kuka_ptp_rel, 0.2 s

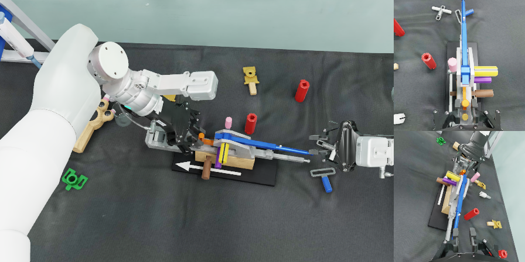R joints 65 49 -81 -67 32 -24 51, 528 -143 157, 23 82 -52, 87 6 48, 18. L joints -82 15 124 -28 -70 -10 -72, 557 78 98, -6 -63 -77, -100 9 1, 17. Camera 141 45 955, 45 4 -89, 8 -100 0

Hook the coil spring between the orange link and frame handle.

R: PTP_REL {A1 3.18, A2 -1.44, A3 -1.36, A4 1.29, A5 -5.12, A6 -0.44, A7 2.56}
R: GRIP(17.9)
L: GRIP(17.2)
